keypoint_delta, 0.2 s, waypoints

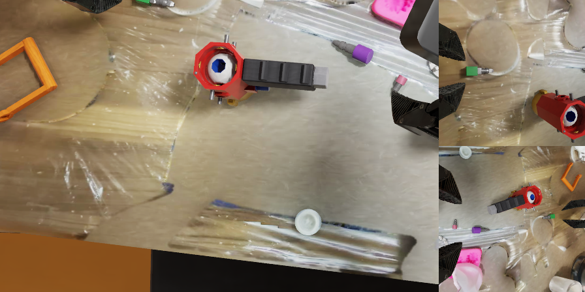R 4 726 137, -52 82 25, 43 0 90, 55. L -347 845 282, 34 93 -12, -31 -1 -95, 33. Camera 901, -25 96 9, 97 25 0

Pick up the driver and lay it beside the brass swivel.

R501500500496500496500500504 L498504500501500504499500495
